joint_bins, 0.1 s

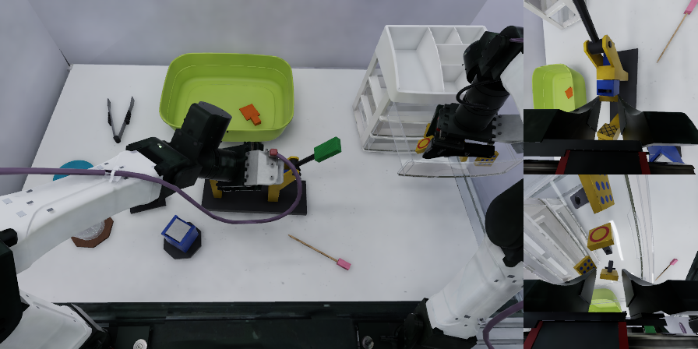R joints -11 112 108 -85 11 99, 369 -380 171, -1 -19 -98, -93 35 -6, 53. L joints -37 95 64 -15 26 55, 322 7 130, 24 -72 -65, -92 5 -39, 34. Camera -3 6 704, 49 -3 -87, -1 -100 3

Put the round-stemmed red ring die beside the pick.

128 127 125 130 128 128 152 125 123 116 144 121 132 0
